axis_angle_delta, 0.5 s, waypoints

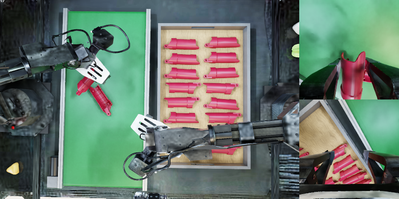R -62 -10 156, -1 4 -100, 53 85 3, 58. L 126 202 82, -3 -8 -100, -60 -80 8, 33. Camera 10 -1 885, 3 3 -100, 2 -100 -3

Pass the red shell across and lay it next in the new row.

right position: -1.7 2.8 4.6; rotation: 0.33 -0.06 0.94 28.9; gripper: 5.9
left position: -5.9 -6.6 3.7; rotation: 0.50 0.43 0.75 33.2; gripper: 0.0
